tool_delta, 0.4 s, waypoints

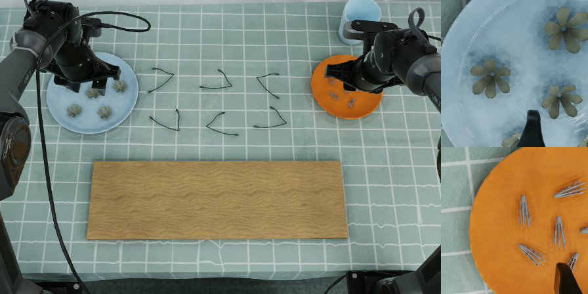R 277 777 411, 3 96 28, 99 0 -11, 19. L -241 800 409, 0 100 -1, 99 0 -11, 45. Camera 847, 2 94 34, 100 -2 0

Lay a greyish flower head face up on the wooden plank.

R500500500500500500499 L501498535500502500499
